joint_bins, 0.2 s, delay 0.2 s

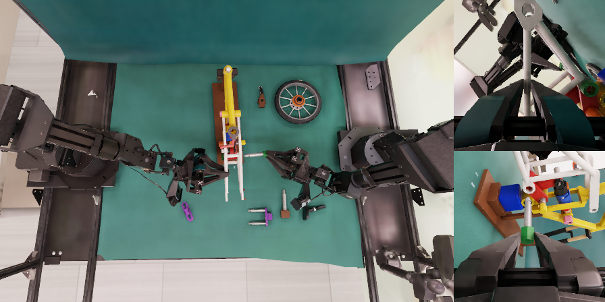R joints 28 20 65 56 -79 -85, -3 -118 96, 43 89 -13, 20 4 98, 16. L joints -9 7 52 -2 -49 135, -66 19 149, -13 -98 -18, 70 4 -71, 7. Camera -150 25 793, 22 -2 -97, 0 -100 2

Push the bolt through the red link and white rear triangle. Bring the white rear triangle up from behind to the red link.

128 128 128 128 128 128 0 128 128 128 128 128 128 0
